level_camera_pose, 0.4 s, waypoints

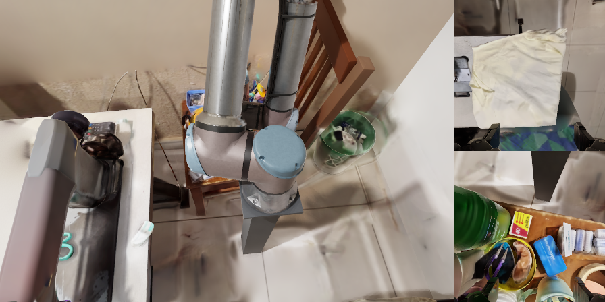R 39 916 590, 6 100 2, -93 7 -37, 87. L -200 351 -346, -46 89 -6, 8 -3 -100, 87. Camera 765, -1 87 49, 100 1 0
R510729397506600502407507463087 L450588164454589494508497400087

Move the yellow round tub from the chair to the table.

R510735398506600502408507462046
